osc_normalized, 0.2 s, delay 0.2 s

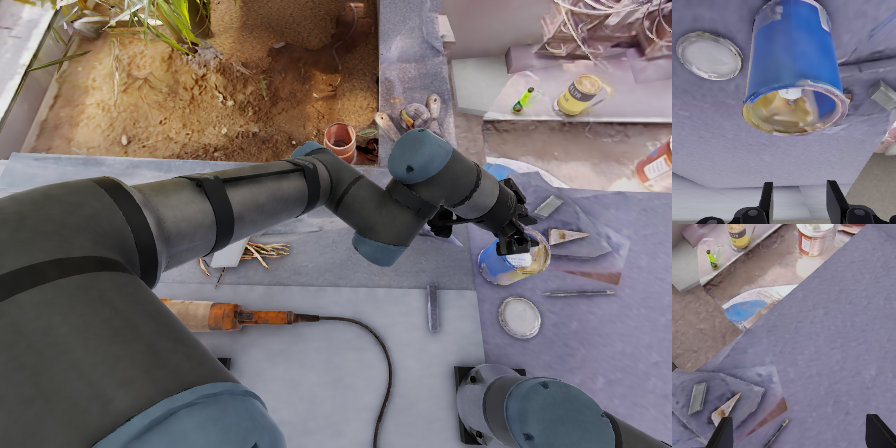R 223 -611 432, 35 -33 -88, -70 -71 -2, 88. L 296 -329 205, -10 -79 -61, 99 -12 0, 40. Camera 76 2 767, 37 3 -93, 4 -100 -1

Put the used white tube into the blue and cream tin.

[0.000, 0.000, 0.000, 0.000, 0.000, 0.000, -1.00, -0.001, 0.003, 0.004, 0.000, 0.000, 0.000, 0.09]
